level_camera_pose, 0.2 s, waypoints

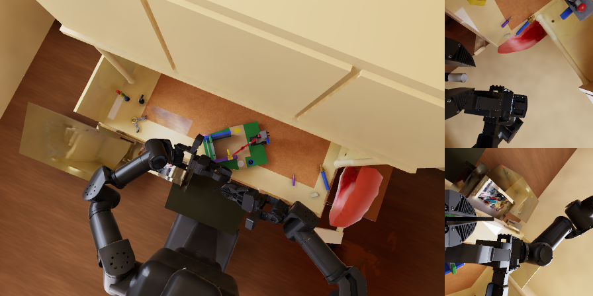R 13 940 -66, -86 38 33, 7 -56 82, 6. L 28 939 -11, 92 0 -40, -23 -81 -53, 30. Camera 1126, 0 99 12, 100 0 0
R503735234414538533507444582006 L507735247592500460477419447030

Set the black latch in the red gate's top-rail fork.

R503735234414538533507444582000 L507734247592499460476419447000
